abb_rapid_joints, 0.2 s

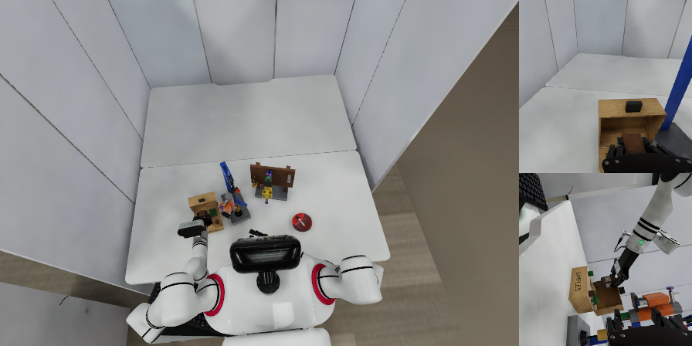R joints 1 110 -152 -57 -171 54 106, 261 38 150, 53 85 0, 13 -8 99, 50. L joints 11 -101 137 110 42 -47 -80, 380 252 137, 85 7 -52, 10 -99 3, 30. Camera -112 20 1326, 49 -3 -87, -10 -100 -2
T_ROB_R: MoveAbsJ [1.1,110.4,-151.8,-56.8,-171.5,54.0,105.7], vmax, fine, tool0;
T_ROB_R: g_MoveTo 50.0;
T_ROB_L: MoveAbsJ [10.9,-101.0,137.3,110.0,41.7,-47.4,-79.6], vmax, fine, tool0;
T_ROB_L: g_MoveTo 29.8;

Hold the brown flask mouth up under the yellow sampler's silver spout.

T_ROB_R: MoveAbsJ [-0.5,110.8,-148.8,-57.7,-176.4,52.7,91.4], vmax, fine, tool0;
T_ROB_L: MoveAbsJ [17.1,-96.3,140.6,114.4,45.3,-41.1,-82.2], vmax, fine, tool0;
T_ROB_L: g_MoveTo 19.4;
